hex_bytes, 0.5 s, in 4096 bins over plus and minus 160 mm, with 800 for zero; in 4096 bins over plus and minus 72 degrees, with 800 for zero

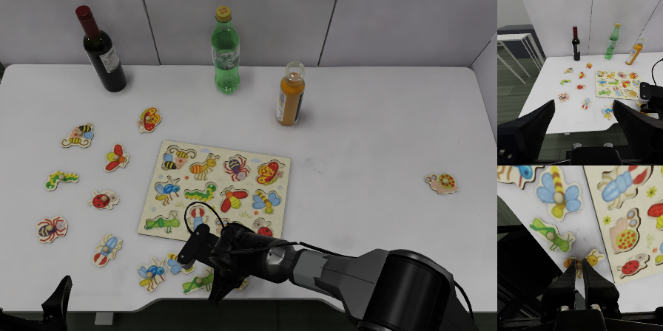R -25 822 164, -6 100 3, 49 1 87, 11. L -308 609 105, 3 54 84, 100 2 -5, 99. Camera 847, 1 90 43, 100 -1 0

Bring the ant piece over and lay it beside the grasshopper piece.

80180580A800800800FFF800800800800800800000
